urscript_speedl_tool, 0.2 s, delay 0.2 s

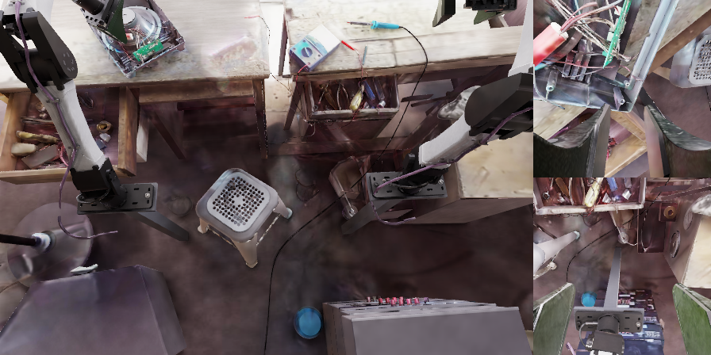R 408 516 549, -4 88 46, 100 1 7, 87. L -423 687 671, 39 90 18, 81 -24 -54, 29. Camera 826, -1 94 33, 100 1 0

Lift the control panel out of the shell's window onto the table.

speedl(in_tool([0.000, 0.000, 0.000, 0.00, 0.00, 0.00]), a=5) # right
rq_move(0) # right
speedl(in_tool([0.002, -0.002, 0.011, -0.05, 0.06, 0.16]), a=5) # left
rq_move(168) # left
